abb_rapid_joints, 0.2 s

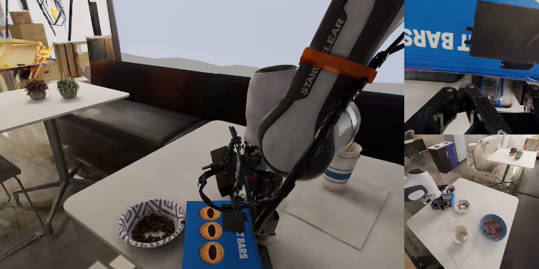R joints 26 31 -12 -136 25 165 132, 477 85 25, -1 0 -100, 63 -78 0, 43. Camera 324 506 445, 53 -74 -41, -81 -58 -1
MoveAbsJ [26.4,31.0,-12.3,-135.6,24.7,164.9,132.4], vmax, fine, tool0;
g_MoveTo 43.4;

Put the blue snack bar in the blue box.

MoveAbsJ [28.8,32.0,-14.8,-134.2,22.8,162.5,134.6], vmax, fine, tool0;
g_MoveTo 61.9;
